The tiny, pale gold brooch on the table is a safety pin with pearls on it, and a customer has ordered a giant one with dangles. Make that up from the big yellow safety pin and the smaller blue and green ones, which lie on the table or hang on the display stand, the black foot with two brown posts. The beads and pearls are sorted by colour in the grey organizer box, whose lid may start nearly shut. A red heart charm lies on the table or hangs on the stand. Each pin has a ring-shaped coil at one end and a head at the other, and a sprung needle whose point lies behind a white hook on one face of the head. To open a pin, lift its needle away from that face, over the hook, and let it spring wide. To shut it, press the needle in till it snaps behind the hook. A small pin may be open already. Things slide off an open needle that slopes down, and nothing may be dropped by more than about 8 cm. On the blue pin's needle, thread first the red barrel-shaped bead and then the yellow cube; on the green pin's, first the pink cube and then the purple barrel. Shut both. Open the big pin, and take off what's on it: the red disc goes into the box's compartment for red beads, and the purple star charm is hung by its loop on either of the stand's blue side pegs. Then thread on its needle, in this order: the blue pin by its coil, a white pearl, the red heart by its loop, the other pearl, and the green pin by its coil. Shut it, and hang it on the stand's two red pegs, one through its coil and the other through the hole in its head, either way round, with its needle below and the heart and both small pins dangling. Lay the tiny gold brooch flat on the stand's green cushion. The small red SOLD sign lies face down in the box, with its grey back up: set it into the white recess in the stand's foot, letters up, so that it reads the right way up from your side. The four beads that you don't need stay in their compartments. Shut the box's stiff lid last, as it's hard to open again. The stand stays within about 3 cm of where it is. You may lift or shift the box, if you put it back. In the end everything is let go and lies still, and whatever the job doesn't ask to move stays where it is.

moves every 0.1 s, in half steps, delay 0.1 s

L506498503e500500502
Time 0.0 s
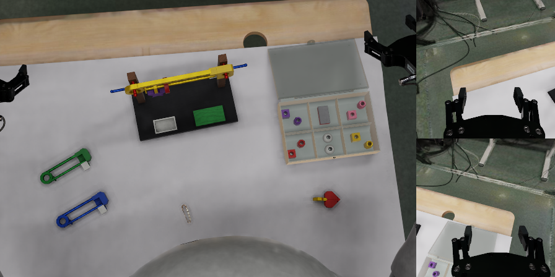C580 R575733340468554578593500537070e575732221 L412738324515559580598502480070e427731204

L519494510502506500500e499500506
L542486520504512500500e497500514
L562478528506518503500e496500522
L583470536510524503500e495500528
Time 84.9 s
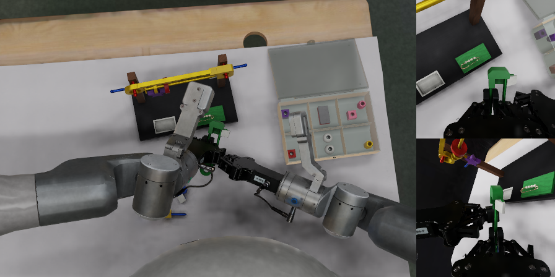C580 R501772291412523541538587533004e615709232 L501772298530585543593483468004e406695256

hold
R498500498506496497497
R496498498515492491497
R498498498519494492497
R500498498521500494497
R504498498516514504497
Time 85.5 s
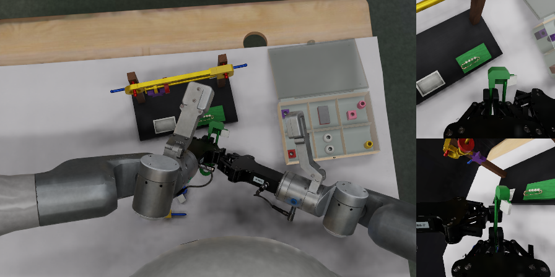C580 R500772291412523541541580543004e615710232 L500772298530585543593483468004e406695256

R506498497511528511497
R509502493500532516497
R509504495490530521498
R504502496493516513514
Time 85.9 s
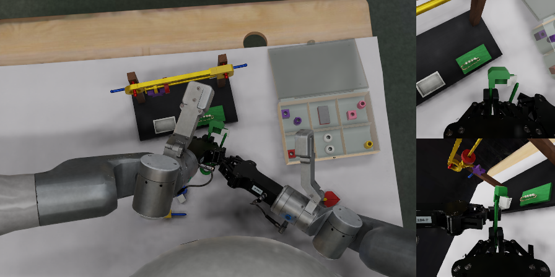C580 R502771291419513558542582539004e613713228 L501772299530585543593483468004e406695256

R500502496498504504509
R500500500500500500507
hold
hold
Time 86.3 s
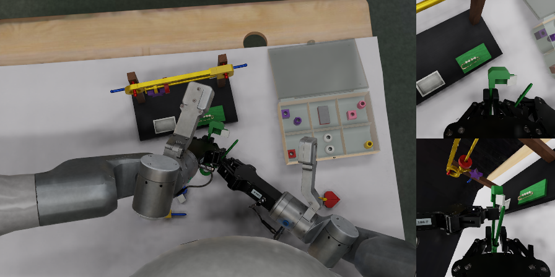C580 R502772290421512561540584536012e611714225 L500772298530585543593483468004e406695256

hold
hold
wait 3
R526494484498500498510
R551490471496500496510
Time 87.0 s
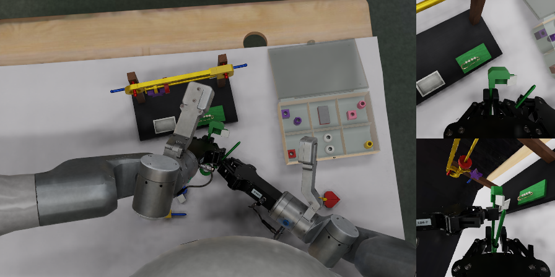C580 R503771290421512561540584536014e612713225 L500772298530585543593483468004e406695256

R555494471497500494507
R553490495492498483500
R557484516485498470500
R563476528485498466500
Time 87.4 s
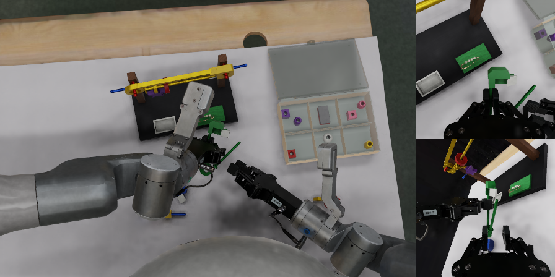C580 R513770286423523559548582531022e620704224 L500772298530585543593483468004e406695256

R559472530485496466500
R559474532485496466500
R559472534487496467500
R559478532487498467500
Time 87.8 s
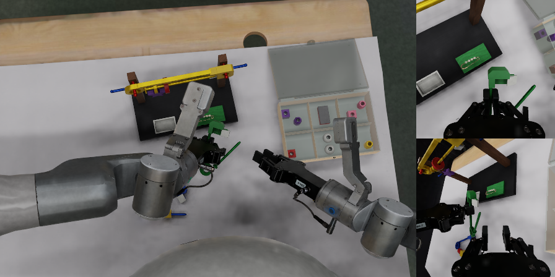C580 R525767291430549552567571522022e629689228 L500772298530585543593483468004e406695256

R559480534487498467500
R557486534485496468500
R559486536485496468500
R559492538487498467500
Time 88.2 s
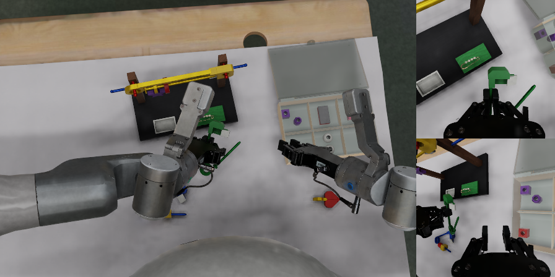C580 R537766296444571543582555516022e632679230 L500772298530585543593483468004e406695256

R557496538487498467500
R555502536487498469500
R555504538487498469500
R555510536485498468500
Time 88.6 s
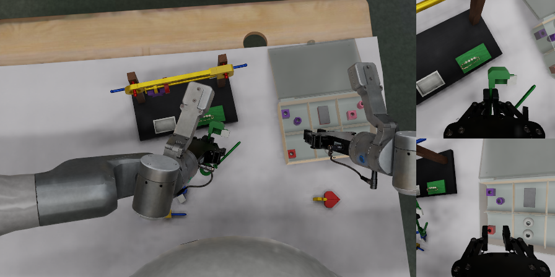C580 R550767301463587532593535512022e631680234 L500772298530585543593483468004e406695256

R551512537485498468500
R547512535487498471500
R537510530490498477500
R530510523492498481500
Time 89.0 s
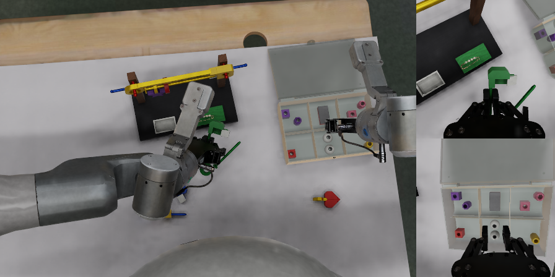C580 R561770307484596521598514511022e628686240 L500772298530585543593483468004e406695256

R515506514495498489500
R511504511495500491500
R517508508493500489500
R515506510495500491500
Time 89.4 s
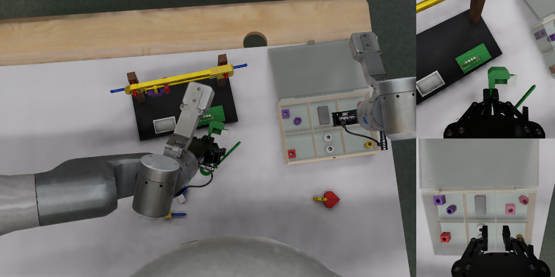C580 R565772309493598516599505512022e625688245 L500772298530585543593483468004e406695256

R513504509497500494500
R511504507497498494500
R510504505497498494500
R510504505497500494500
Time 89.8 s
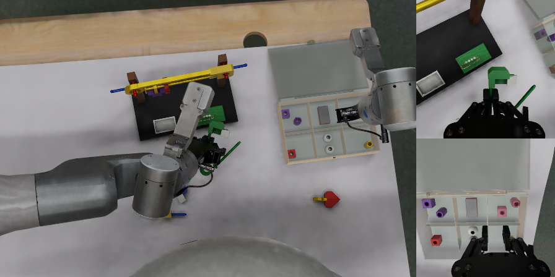C580 R568773310498599514599500512022e623689247 L500772298530585543593483468004e406695256

R511504507497500494500e496488520
R508504505e498484518
R505498507
R504498502
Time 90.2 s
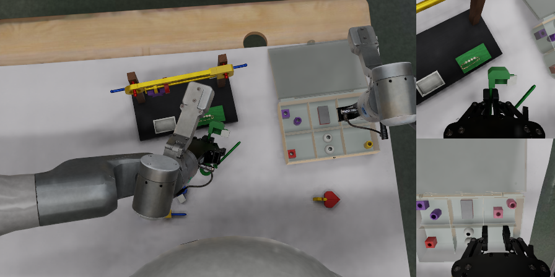C580 R569774311502599512599497513022e622688250 L500772298530585543593483468004e406695256

hold
hold
R506514503501500490500
R508528505500500482500
R498534504499498490500
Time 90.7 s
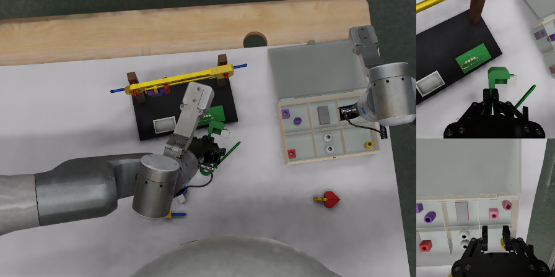C580 R571776312507599512599492513022e622689251 L500772298530585543593483468004e406695256

R497530506
R502526500e497494510
R500522498e497492512
R504512504
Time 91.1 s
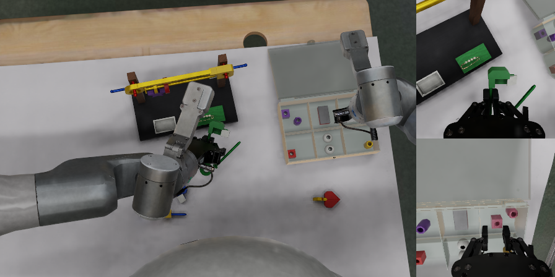C580 R570782312509599512599489514022e619691253 L500772298530585543593483468004e406695256

R504506504
R500508502
R500510502
R500512500
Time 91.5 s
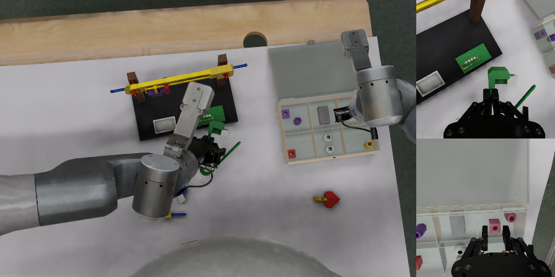C580 R571783313509599512598489513022e619691254 L500772298530585543593483468004e406695256

R500514498
R500512498500500500495
R498508498500500500495
R498504498500502500479e499492506
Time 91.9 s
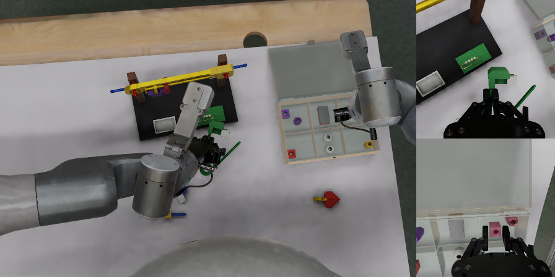C580 R571785313509599512598489513020e618691254 L500772298530585543593483468004e406695256

R498502498500502500482e501492506
R500500498500500500485
R500500498498500500486
R500500500500500500486
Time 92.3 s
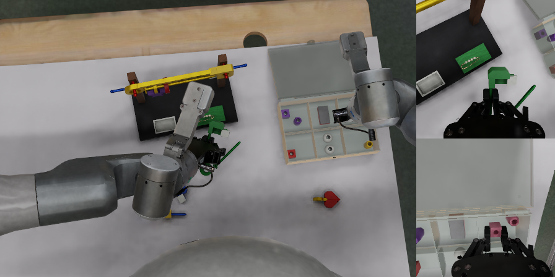C580 R571785313510599512599489513016e618691255 L500772298530585543593483468004e406695256

hold
hold
hold
hold
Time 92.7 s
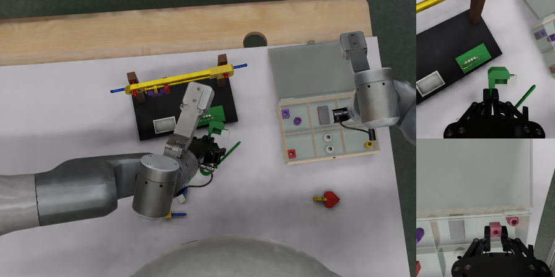C580 R571785313510599513599489513015e619690255 L500772298530585543593483468004e405695256

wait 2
R498472496500500502490 L515500495507506493497
R495442491500500504490 L529500491512510485497
R496438500 L524506482505510488497
R490440495501500512490 L522506482505510488496
R485434484498498522490 L527502487509512487497
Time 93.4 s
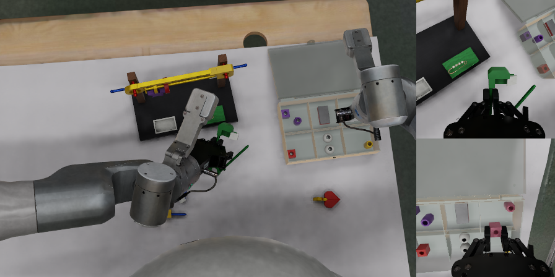C580 R569776311506599512599492513015e622686253 L506772297540579546589477461005e405696254

R489436487498500522490 L524506482507512489496
R477456474498500520490 L524506484507510489496
R462472456498498520490 L523506486507510489496
R459480448496496520490 L526506484507512489496
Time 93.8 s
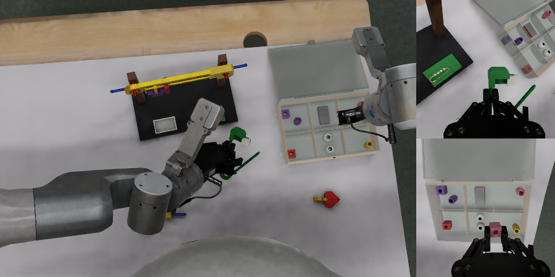C580 R565766306491599510599508514015e627680247 L511771295551571548583472452005e404697253

R461482446494498520490 L525504486507512487496
R459482446494498520490 L526506484507510487496
R459482448496498520490 L522508484509510489497
R457482447496498520490 L526506482509512489497
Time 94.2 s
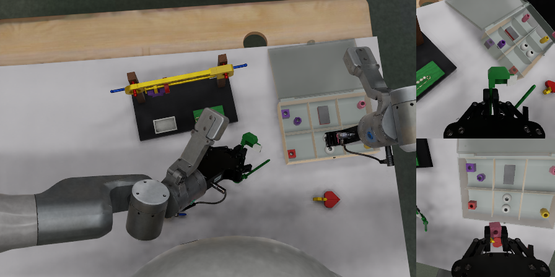C580 R556762295476597506596523515015e630677242 L517771293562563548576468444004e404699251

R459482446496498520490 L528506485507512487496
R459482446496498520490 L528504485507510487497
R467486452494498518490 L526506484507510489497
R472490461495498514490 L524506484505510490497
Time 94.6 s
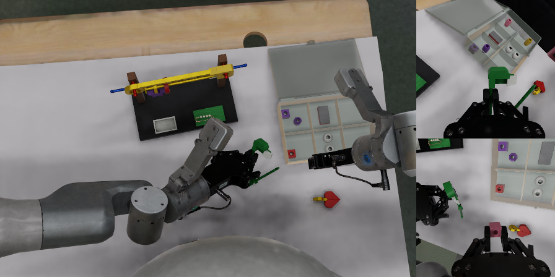C580 R547758284462592503591537516015e632673237 L523771291571553546568465436004e405701250

R477494470497498510490 L519506488505508492497
R481494472499498508490 L515504489505506494497
R486496479497498506490 L513502491505506494497
R491502487 L513502491505506494497
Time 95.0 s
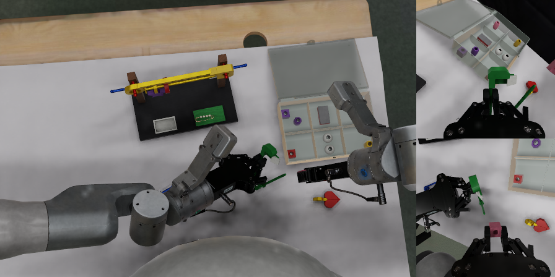C580 R542756278455589501588544516015e633672235 L526771289576547545563464431004e407703250

R495506493 L515504491505506494497
R494506495 L515504489503506494497
R494506497 L513504491503506494497
R494506497500500502490 L513502491503506494497
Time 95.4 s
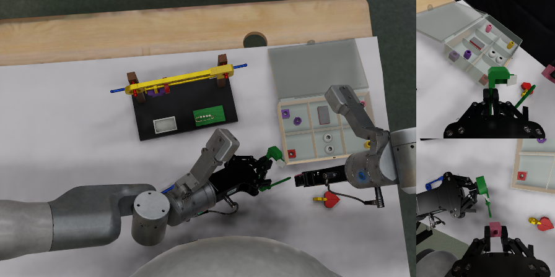C580 R541757277454589500588545516015e633672235 L529771288580542543559463428004e408705250

R496506498 L513504491503506494497
R498506498 L511502491502504496497
L505504494
L502502496
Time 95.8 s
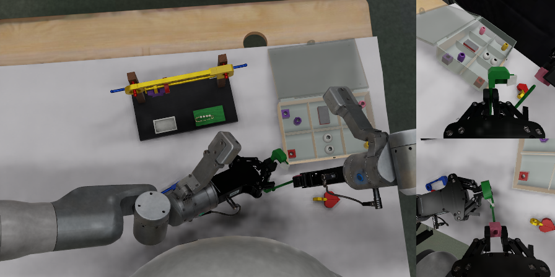C580 R540758277454589500588545516015e633672235 L531771287582539542555463425004e409706250

L500502496
L500502496
L500502496
L500502496
L500502496
L500502496
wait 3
R498504500502502496490
R496506500505502494490
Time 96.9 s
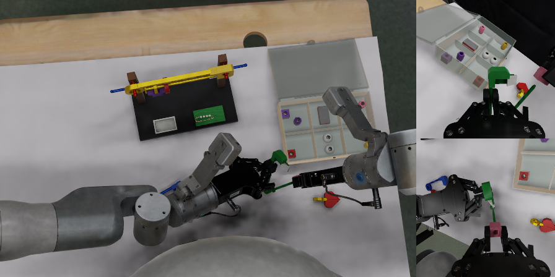C580 R540758277454589500588545516015e633673235 L531772287582539541555463425004e409706250

R492506495
R492508495
R494510497
R496510498
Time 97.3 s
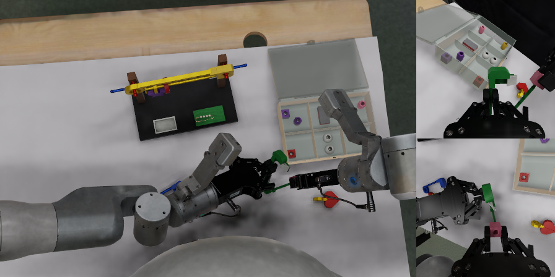C580 R539760277456590502589543516015e632674236 L531772287582539541555463425004e409706250

R498510498
R496510498 L502496500
R498508498 L502494500
R500506498 L504492500
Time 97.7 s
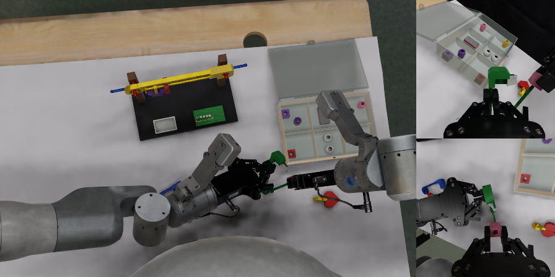C580 R538761277456590502589543516015e632675237 L531773287582539541555463425004e409706250

hold
hold
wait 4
R494512497
R490522497
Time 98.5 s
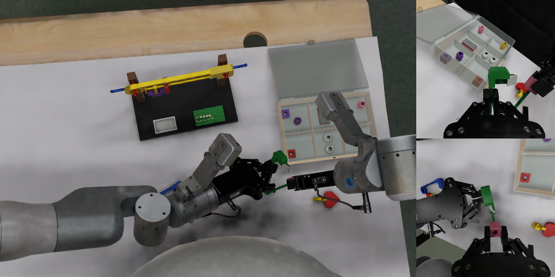C580 R538762276456590502589543516015e632676237 L531772287582539541555463425005e409706250

R489524493
R492514497
R494512497
R494512497
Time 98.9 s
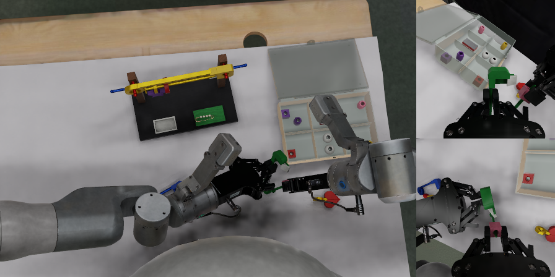C580 R536766276456590502589543517015e630679238 L531772287582539541555463425005e409706250

R494514497
R494512497
R494512497
R494512497
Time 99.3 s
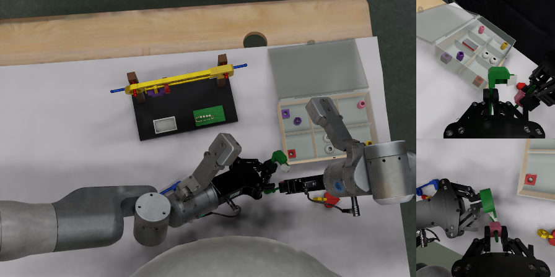C580 R535768275456590502589543517015e630680239 L531772287582539541555463425005e409706250

R496510498
R498506498500500500514
R500502498500500500509
R500500498500502500507
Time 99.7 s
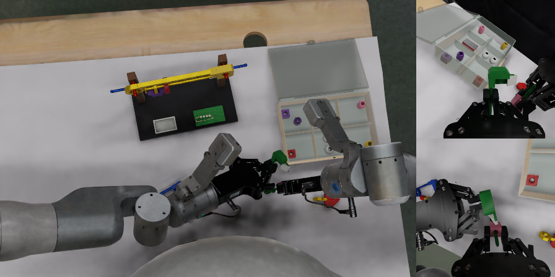C580 R535769275456590502589543517020e629681240 L531772287582539541555463425005e409706250

hold
hold
hold
hold
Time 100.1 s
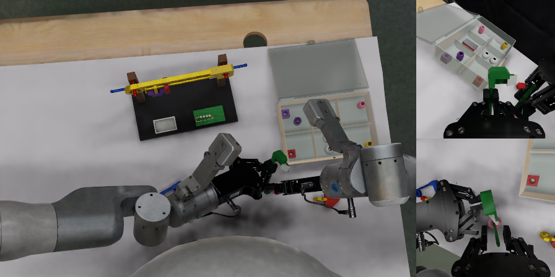C580 R534769275456590503589543516024e630681239 L531772287582539541555463425005e409706250

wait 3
R516470504
R531438507502500498500
R540428546511506487500
R539436574516510479500
R522466585516508479500
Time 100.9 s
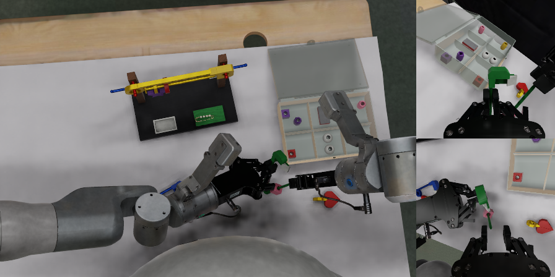C580 R541760279462592506592537514024e631676238 L531772287582539541555463425005e409706250

R512498582510504481500
R505510567505502486500
R502524562503500488500
R500538556501498488500
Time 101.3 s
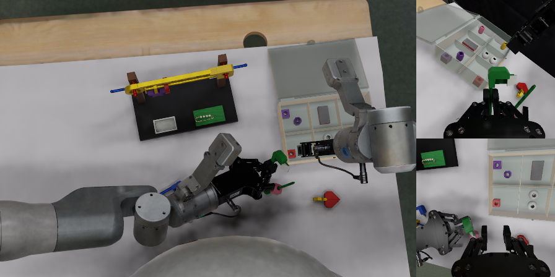C580 R545760293475596512596523513024e628680244 L531772287582539541555463425005e409706250

R497542548499498490500
R497526530499498494500
R497520526499498494500
R499522526501498494500
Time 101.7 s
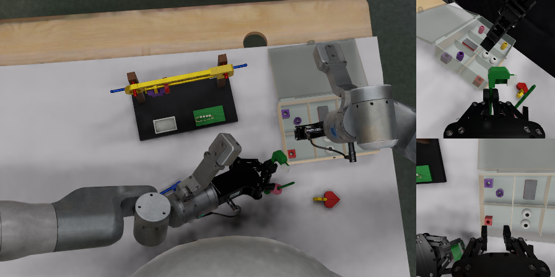C580 R545767301481598511598517514024e623686251 L531772287582539541555463425005e409706250

R497522526501498494500
R496518520
R496512518500500498500
R499510514500500498500
